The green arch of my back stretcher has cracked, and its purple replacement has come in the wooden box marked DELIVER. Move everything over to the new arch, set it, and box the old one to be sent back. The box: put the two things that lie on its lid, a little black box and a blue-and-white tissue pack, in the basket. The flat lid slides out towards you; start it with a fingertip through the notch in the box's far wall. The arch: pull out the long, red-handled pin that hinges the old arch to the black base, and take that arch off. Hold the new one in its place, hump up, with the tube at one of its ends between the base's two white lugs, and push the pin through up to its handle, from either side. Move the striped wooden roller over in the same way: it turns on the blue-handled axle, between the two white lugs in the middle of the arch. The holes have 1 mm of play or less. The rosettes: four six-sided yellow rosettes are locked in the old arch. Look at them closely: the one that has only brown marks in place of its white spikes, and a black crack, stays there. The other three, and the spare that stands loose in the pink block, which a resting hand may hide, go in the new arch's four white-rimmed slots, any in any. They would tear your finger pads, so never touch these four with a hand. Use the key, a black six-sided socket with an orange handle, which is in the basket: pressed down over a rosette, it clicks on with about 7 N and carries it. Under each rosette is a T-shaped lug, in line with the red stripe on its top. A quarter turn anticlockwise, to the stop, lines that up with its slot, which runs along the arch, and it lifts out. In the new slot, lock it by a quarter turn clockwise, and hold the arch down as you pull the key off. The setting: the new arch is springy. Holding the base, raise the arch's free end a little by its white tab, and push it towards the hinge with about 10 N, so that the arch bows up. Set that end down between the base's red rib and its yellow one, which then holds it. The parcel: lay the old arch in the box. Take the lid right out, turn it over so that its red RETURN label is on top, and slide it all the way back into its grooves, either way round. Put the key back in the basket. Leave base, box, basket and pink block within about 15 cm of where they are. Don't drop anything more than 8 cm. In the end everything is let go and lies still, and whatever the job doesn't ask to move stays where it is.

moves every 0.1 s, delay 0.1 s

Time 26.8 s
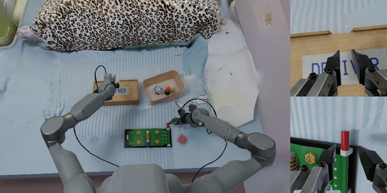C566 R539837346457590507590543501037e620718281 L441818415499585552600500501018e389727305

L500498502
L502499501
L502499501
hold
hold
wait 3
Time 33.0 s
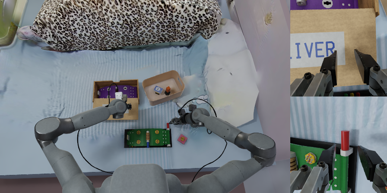C566 R539837346457590507590543501037e620718281 L467822370508594533600491501026e385720303

L528496472498501496500e501511499
L528495473499501497500e501513499
L529496472499501496500
L529496473499501496500
L527496472499501497500
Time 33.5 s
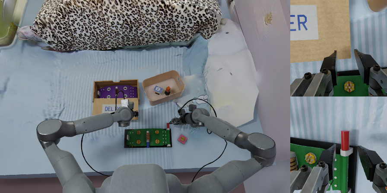C566 R539837346457590507590543501037e620718281 L479821356514594530599485501026e387723303

L528496472499501497500
L528496472499501497500
L527496472498502497500
L527496472498502496500e507514502
L527495473499501496500e508516501
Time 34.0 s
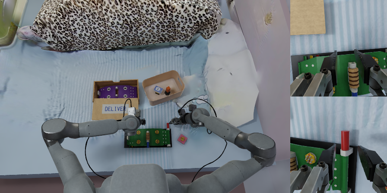C566 R539837346457590507590543501037e620718281 L491819343518594528598481500026e390726305

L528496472499500496500
L528495472499501497500
L527498473499501497500
L529499473499501496500
L527501474499501497500
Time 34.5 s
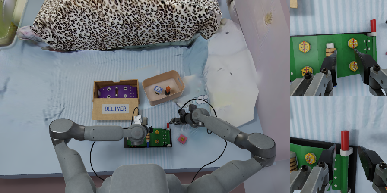C566 R539837346457590507590543501037e620718281 L505818328524594525597475501026e397733307

L526507476499501497500
L527513478498501497500
L525515479498501498500
L525517483499501498500
L525520483
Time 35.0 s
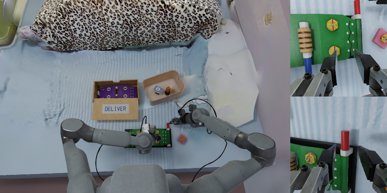C566 R539837346457590507590543501037e620718281 L517822318529593523596471500026e405740309

L523520484499500498500
L516514490
L512512493
L513510494499500499500
L512510492
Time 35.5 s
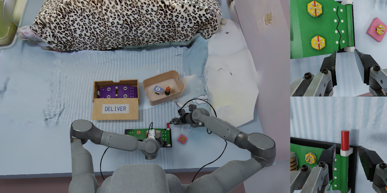C566 R539837346457590507590543501037e620718281 L526829312531593522595468500026e413746310

L509509495
L509507495500500499500e505512495
L507505497e503511495
L506505497
L507503499
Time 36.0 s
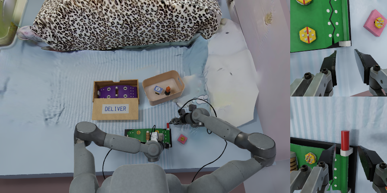C566 R539837346457590507590543501037e620718281 L530833309532592521595467500026e417751308

L506504498500500499500
L505505498
L503503499
L502501500
Le499504497
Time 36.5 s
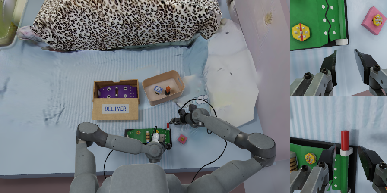C566 R539837346457590507590543501037e620718281 L531835308532592521594467500026e418753308

hold
hold
L501499502
L500499502
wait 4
R496509501 L505509504500500499482
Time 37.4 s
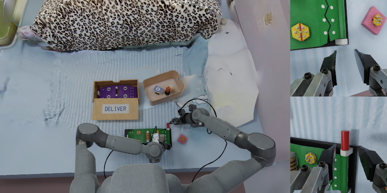C566 R539837346457590507590543501037e619718282 L532835308533592521594467500026e418754307

R492517502 L509519507500499499482
R491521500 L509524507500499500489
R493519500 L508522504
R495514499 L506516503e506515491
R496512500501500500500 L503512501e502515490
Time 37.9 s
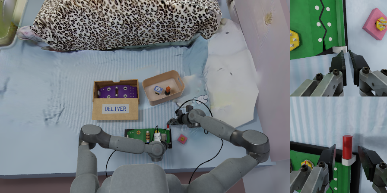C566 R535844347457590507590543501037e616721287 L536843311533592522594466500007e421758305

R497512500e493498510 L501509499
R497511499e493497511 L500506500
R498508500 L500505500
R499506502 L500505500
R499504500500500500463 L498506498499500501500e499508493
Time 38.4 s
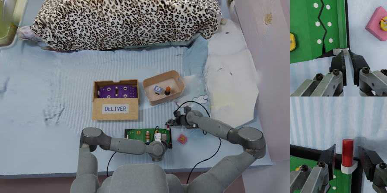C566 R533848348457590508590543502037e614721290 L536845311534592521594465500007e421761303

R500503499500500500463 L494508497e499509492
R500501499500500500475 L492509496498499502500
R500501499500500500484e497495504 L492509496498499503500
R500501499500500500484e497495504 L493509496498499503500
R500501499499500500484 L493508496499499503500
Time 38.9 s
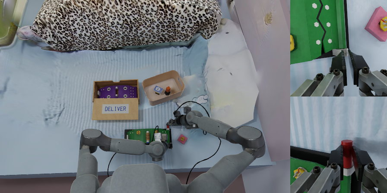C566 R534849348457590508590543501017e613721291 L536846311534592521594466500006e421763302

L493508496
L493509496
L493508496
L493508496
L493508496
L493508496
L493508496
L493508496
L493508496
R500500504 L493508496
R500499510 L493508496
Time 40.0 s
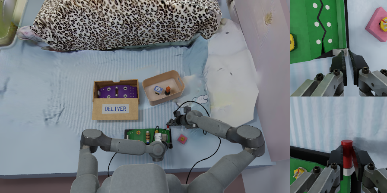C566 R534849348457590507590543501017e612721292 L536846311533592522594466501006e422763302

R500499520 L493508496
R500500529 L493509495
R501499534 L493509495
R501499532 L494508494e497507493
R501499531 L494508494e497508493
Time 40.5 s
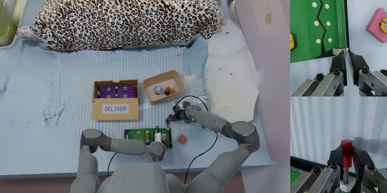C566 R533849357457590507590543501017e608721297 L536846311533592522594466501006e422763302

R501499531 L494508494
R501499531e483497516 L494508495
R502499531e482496517 L494508495
R502498531 L494508494
R502498531 L494508494
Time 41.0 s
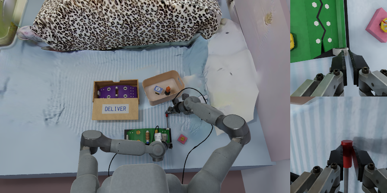C566 R533849372457590507590543501017e599722305 L536846311533592522594466501006e421764300

R502499520 L494508495e497505494
R502499509 L494508495e497505494
L495494495498500501500
L496479496
Re495490505 L502465501501501499500
